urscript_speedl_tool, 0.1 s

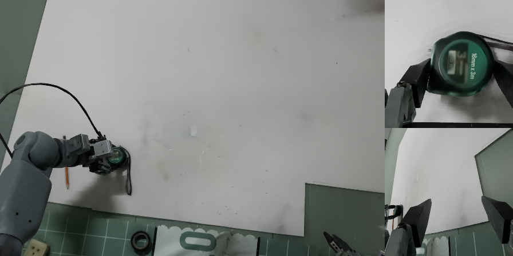R 368 1082 -1, -45 48 75, 64 76 -10, 60. L -231 1178 233, 48 87 13, 26 0 -96, 63. Camera 1199, 0 96 27, 100 0 0

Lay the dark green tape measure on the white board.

speedl(in_tool([0.000, 0.000, 0.000, 0.00, 0.00, 0.00]), a=5) # right
rq_move(104) # right
speedl(in_tool([0.000, 0.000, 0.000, 0.00, 0.00, 0.00]), a=5) # left
rq_move(198) # left
